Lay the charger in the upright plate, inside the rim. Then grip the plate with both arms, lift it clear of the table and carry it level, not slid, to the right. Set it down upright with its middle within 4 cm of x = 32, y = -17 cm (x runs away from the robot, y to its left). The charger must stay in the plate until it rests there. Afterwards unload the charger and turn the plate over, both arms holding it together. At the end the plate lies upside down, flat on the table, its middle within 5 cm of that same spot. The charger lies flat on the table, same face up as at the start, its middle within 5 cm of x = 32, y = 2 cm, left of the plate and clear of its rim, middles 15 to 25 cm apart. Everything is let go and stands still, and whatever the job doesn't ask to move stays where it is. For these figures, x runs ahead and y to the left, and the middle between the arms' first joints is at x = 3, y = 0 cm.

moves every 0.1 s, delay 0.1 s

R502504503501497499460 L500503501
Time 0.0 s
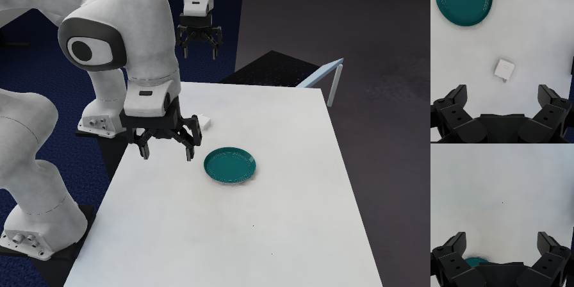C540 R477618376503600499400503509085e357537387 L488620500500600500400500508085e370536510

R505508506501494499460 L500506501501501500500
R510518513503488497460 L500512502501502500500
R515529520505482495461 L500519504502503499500
R519539526506477494470 L500529506503505499500
R520544529507475494478 L499537508504506499500
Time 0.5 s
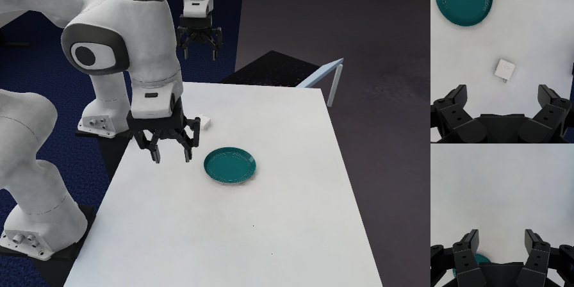C540 R481622380507600502400507495047e358536385 L488622500501600500400501509085e371535510

R515535522506481496487 L499531507504506500500
R516535522506480496500 L499535507504506500500
R518535523507478495500 L500537508505507499500
R515528519506483496500 L501531507504506499500
R515533521506482496500 L500535508504507500500
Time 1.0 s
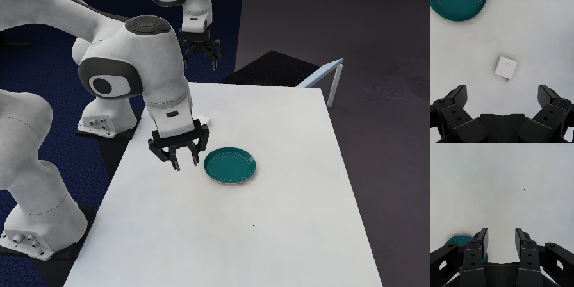C540 R486633388512599510406515471034e365533379 L488633502502600504401501514085e373534509

R517536523506479495500 L500538508505508499500
R514530519505483496500 L500531508504507499500
R515534520505482496500 L499535508505507500500
R518536522505479495500 L500538509505507500500
R515530517504483496500 L500531508504506500500
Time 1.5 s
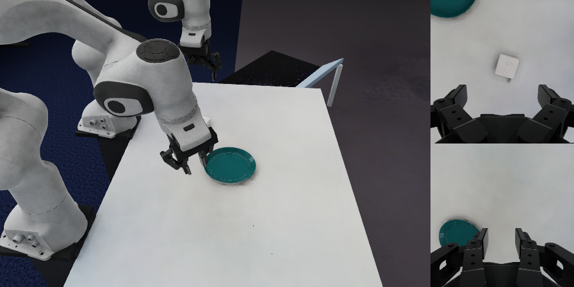C540 R491642395514597519416522451034e376530376 L488643504504600507402502521085e377533509

R516534519504482496500 L500536509504506500500
R518537520505480495500 L500539511505507500500
R516530516504484496500 L500532510504506500500
R519533517503482496500 L499536509504507500500
R522535519503479495500 L499538509505507500500
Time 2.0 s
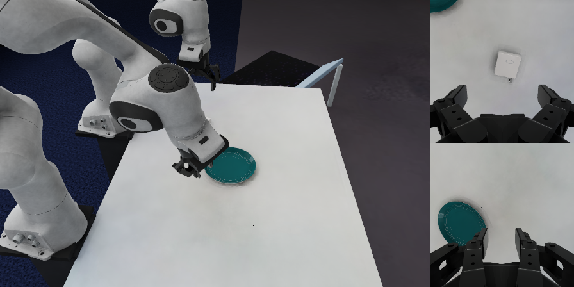C540 R494652402514595529429530436034e390528375 L488654506505599511404502527085e385530507

R520528515502483495500 L499531508504506500500
R523533516502482495500 L498536508504506500500
R524537517502480494500 L499539508504506500500
R521530513501484495500 L499532507503505500500
R523535514500482495500 L498537506503505500500
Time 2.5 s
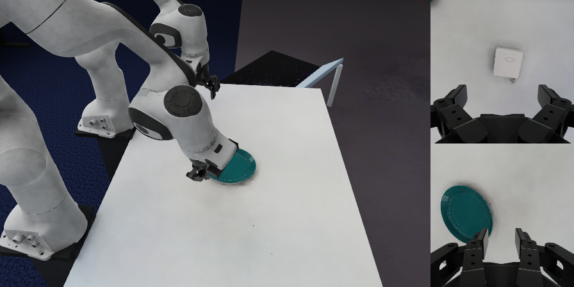C540 R499661410513591539448540424034e405529380 L488664509508599515406502535085e395528506

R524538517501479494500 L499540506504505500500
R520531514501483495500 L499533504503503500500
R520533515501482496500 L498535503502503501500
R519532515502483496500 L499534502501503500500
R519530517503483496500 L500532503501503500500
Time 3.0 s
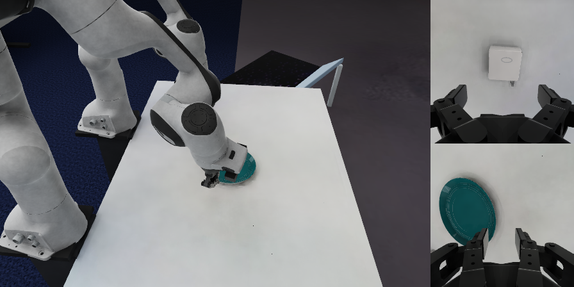C540 R504670415510590543468544416034e418532389 L488674512510597520409501541085e408528505

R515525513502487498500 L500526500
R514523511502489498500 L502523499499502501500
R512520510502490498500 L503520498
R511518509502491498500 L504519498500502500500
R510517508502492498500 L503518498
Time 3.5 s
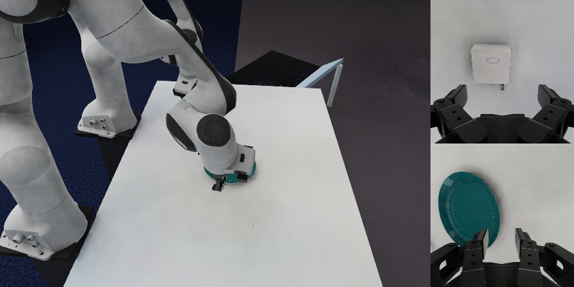C540 R508677419507588546482547413034e426536396 L487681513511597522410500544085e418529507

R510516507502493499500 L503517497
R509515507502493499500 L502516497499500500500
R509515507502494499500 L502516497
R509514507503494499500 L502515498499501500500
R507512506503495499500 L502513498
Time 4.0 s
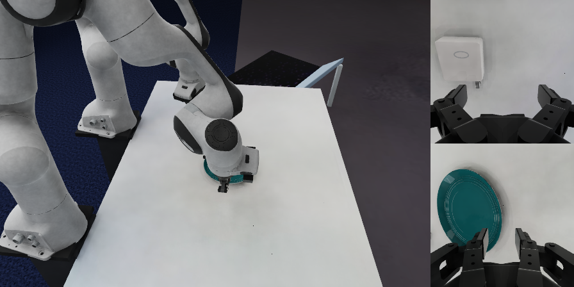C540 R510680421505588548489548413034e430538398 L487684513512596524411500546085e424530509

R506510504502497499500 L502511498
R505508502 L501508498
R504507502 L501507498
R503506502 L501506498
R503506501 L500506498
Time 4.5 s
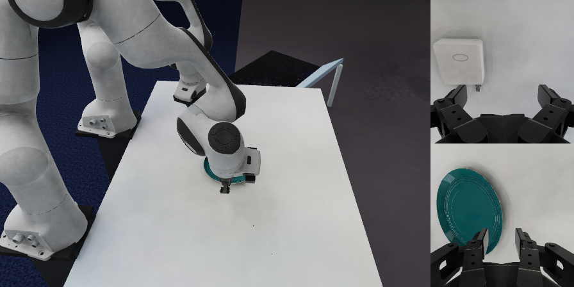C540 R510681422505587548491549413034e432539399 L488686513512596524411500546085e427531510

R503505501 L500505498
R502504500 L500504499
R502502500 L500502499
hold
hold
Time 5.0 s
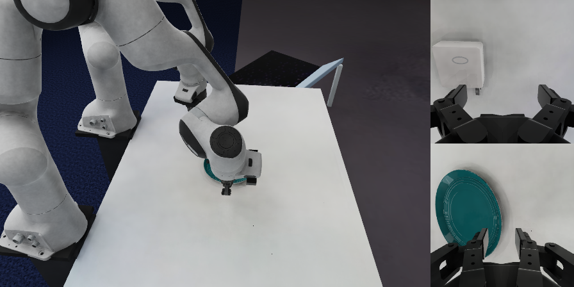C540 R511683422504587549492549413034e434540400 L488687513511597522411500546085e428531511

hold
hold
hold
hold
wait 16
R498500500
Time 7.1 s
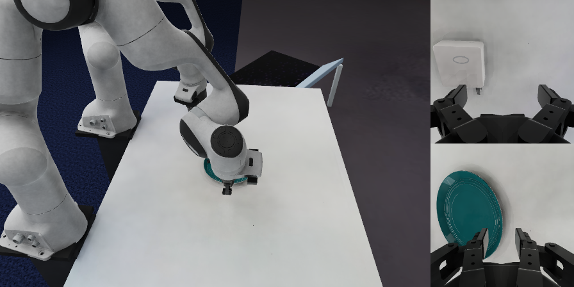C540 R512682422504587549492550414034e434540400 L488687513511597522411500546085e428531511

hold
hold
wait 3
L505501496
L509502492
L519503483
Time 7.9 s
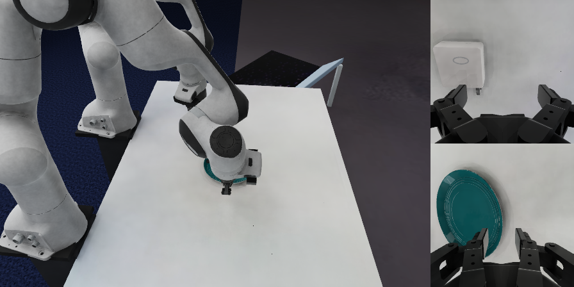C540 R511682422504587550492550414034e434540400 L488687512512597522411500546085e429531511

L528505476500500500500
L531507474
L530510476500500502500
L521514484500499503500
L514516491500498503500
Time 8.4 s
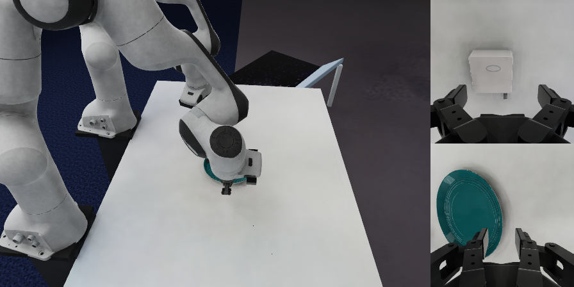C540 R511682422504587550492550414034e434540400 L496686504515597521413503549085e432532510

L507522498500497503500
L505527500501497503500
L504528502501498503500
L505527502501498502500
L506521503501498502460
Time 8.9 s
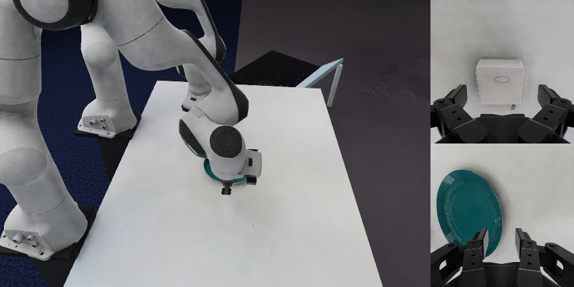C540 R511682422504587550492550414034e434540400 L496691502513597521413502548085e438535511

L507516503501498502460
L507512504501499501460
L507509504501499501460
L506508504501499501460
L505508504501499501460
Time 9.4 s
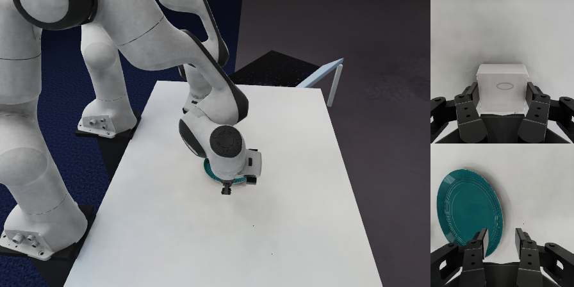C540 R511682422504587550492550414034e433540400 L497693502513597521412502548054e441536512

L504508503501499501460
L503508503501499501460
L502508503
L502508503
L501508503
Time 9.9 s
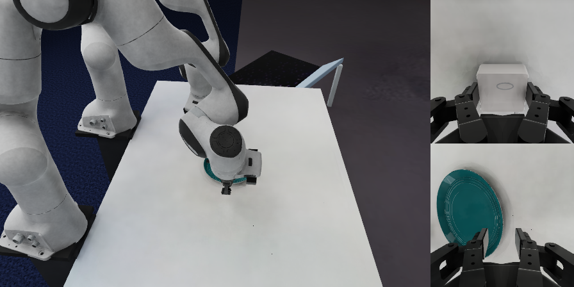C540 R511682422504587550492550414034e433540400 L498693502513597521412502548054e441536512

L501508503
L501503501
L502497500
L503488496501496502490
L504479492501493502490
L505475487501488501490
L505473485502484500490
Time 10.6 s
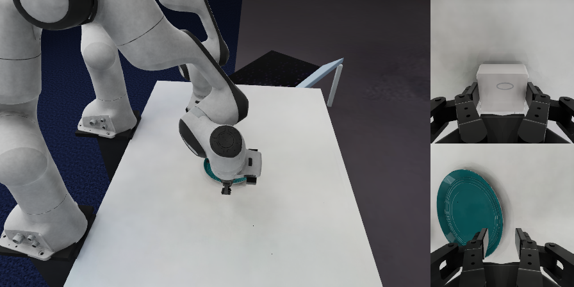C540 R511682422504587550492550414034e433540400 L499691500510597521409500541054e440536510

L504476484502480500490
L503479484502478500490
L504482483502476500490
L505485483502474500490
L506488482501473500490
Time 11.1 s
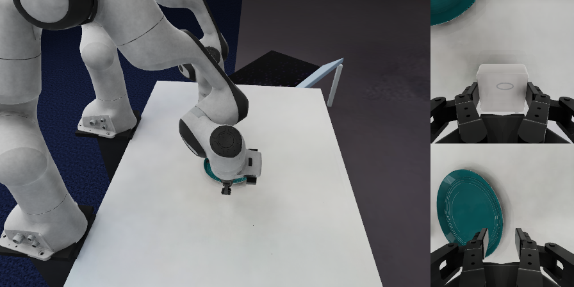C540 R511682422504587550492550414034e433540400 L501685493503597524401500514054e436534506

L506490481501472500490
L506494481500472500490
L506497480500472501490
L506500479500472501490
L507501478500472502490
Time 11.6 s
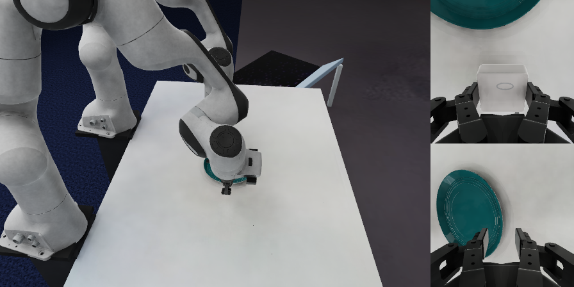C540 R511682422504587549492550414034e433540400 L503683486497597525402502480054e437534504

L507502477499471502490
L507502476499471502490
L507502476499471502490
L507502476499472502490
L507501476499472502490
